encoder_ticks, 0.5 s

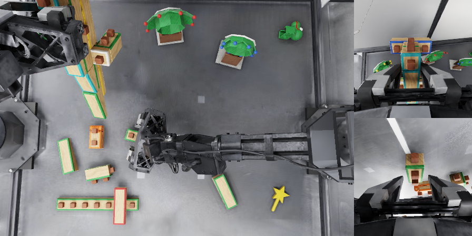R joints 3 30 2 -20 30 -148, 0 95 37, 12 48 -87, -97 25 0, 51. L joints 5 -18 12 49 81 -80, 186 170 355, 76 -16 -63, -14 -99 8, 31. Camera -7 -11 712, 9 -1 -100, 2 -100 1
2082,2394,2065,1819,2394,367,51,2100,1843,2182,2604,2967,1141,31

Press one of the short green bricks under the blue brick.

2078,2420,2048,1814,2384,374,52,2100,1844,2182,2604,2967,1141,0
